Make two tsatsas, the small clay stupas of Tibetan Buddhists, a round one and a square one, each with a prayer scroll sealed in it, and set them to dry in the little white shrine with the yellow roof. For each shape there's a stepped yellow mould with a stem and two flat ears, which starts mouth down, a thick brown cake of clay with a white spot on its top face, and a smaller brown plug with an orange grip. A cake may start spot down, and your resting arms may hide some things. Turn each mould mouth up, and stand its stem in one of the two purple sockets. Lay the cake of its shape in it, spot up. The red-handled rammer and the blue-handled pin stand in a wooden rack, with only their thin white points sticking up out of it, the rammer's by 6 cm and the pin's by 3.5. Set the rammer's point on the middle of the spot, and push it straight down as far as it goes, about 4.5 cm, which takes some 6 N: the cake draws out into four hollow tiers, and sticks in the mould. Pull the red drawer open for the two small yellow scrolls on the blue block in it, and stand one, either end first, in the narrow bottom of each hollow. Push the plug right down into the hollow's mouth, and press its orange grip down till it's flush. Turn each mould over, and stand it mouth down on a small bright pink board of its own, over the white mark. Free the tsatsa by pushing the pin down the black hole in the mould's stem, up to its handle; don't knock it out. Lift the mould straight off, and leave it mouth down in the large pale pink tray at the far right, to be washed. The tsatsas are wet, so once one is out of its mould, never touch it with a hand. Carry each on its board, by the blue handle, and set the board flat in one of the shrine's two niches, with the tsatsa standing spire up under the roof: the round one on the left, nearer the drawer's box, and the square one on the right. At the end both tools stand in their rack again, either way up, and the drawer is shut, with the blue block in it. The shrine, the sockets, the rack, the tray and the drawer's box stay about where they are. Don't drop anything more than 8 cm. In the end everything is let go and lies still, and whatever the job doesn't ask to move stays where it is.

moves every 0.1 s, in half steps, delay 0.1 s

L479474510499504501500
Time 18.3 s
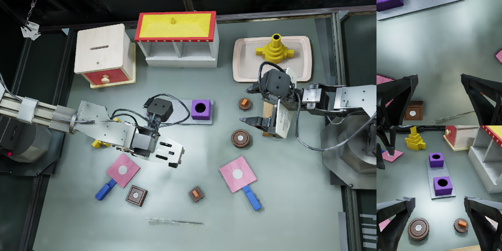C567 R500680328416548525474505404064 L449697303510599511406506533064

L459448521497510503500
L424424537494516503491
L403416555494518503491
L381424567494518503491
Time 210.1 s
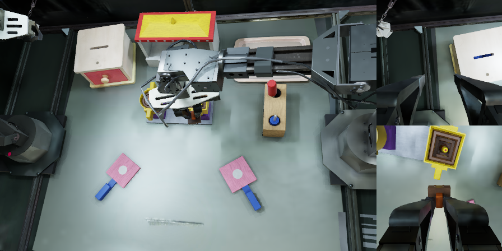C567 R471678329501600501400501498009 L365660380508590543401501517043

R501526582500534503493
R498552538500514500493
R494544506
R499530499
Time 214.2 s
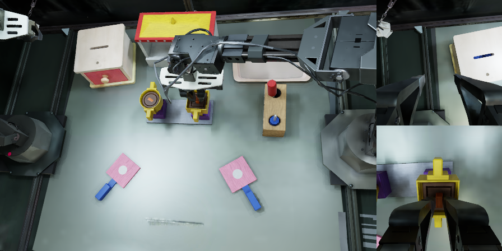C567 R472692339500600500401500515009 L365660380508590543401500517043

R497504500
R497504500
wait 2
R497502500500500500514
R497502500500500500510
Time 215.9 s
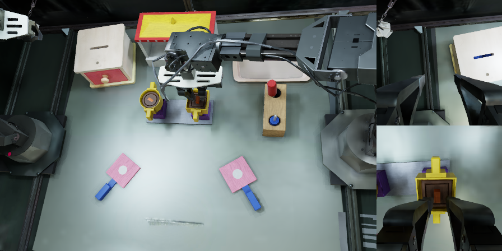C567 R472689339503600499401503515014 L365660380508590543401500517043

R493474501501500507500
R493474501503500506500
R493474501503500506500
R496478501501500504488
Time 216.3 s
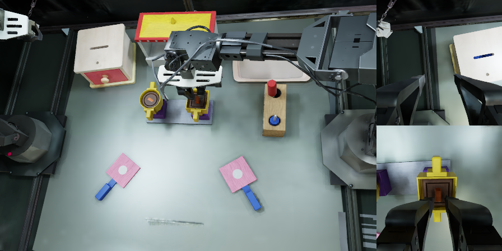C567 R472688339502600499401502515013 L365660380508590543401500517043

R496486501501500504488
R500494500
hold
hold
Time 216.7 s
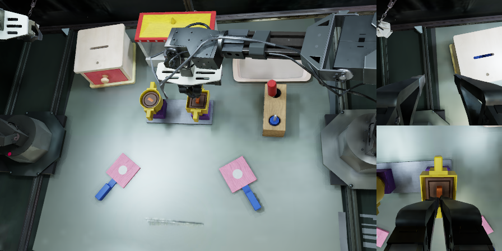C567 R472686339500600500401500515000 L365660380508590543401500517043

hold
R500512500
R500522500
R503522500
R507528499
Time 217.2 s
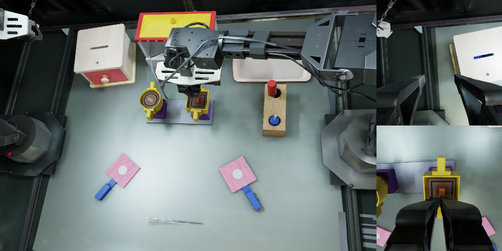C567 R471686339498600500401498515000 L365660380508590543401500517043

R509530497
R509528497
R507528499
R507534499497500494500
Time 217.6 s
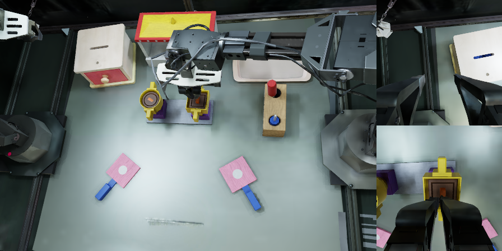C567 R470688339497600501401497515000 L365660380508590543401500517043

R509534497497500494500
R510534496499500493500
R509534497499500493500
R510532499499500493500
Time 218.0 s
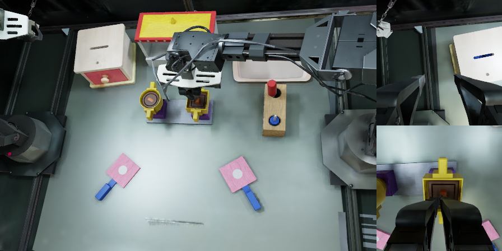C567 R470690339497600501401497515000 L365660380508590543401500517043

R510528496497498494500
R510526496497498494500
R511526497499498493500
R510524496499500493500
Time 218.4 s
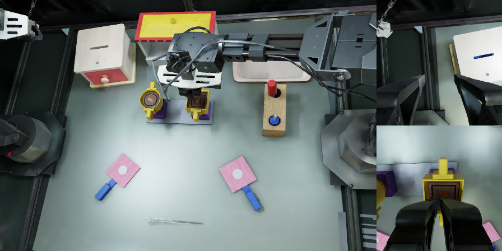C567 R470690340497600501401497515000 L365660380508590543401500517043

R510524496496500493500
R510520496497498494500
R507514499
R503506500
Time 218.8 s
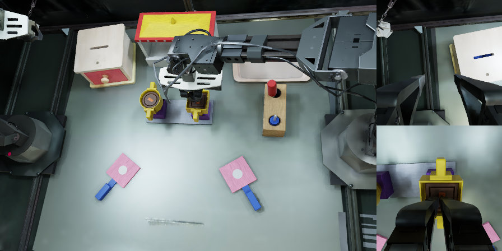C567 R471692339499600500401499515000 L365660380508590543401500517043

R503504500
R503504500
R503504500
R503504500
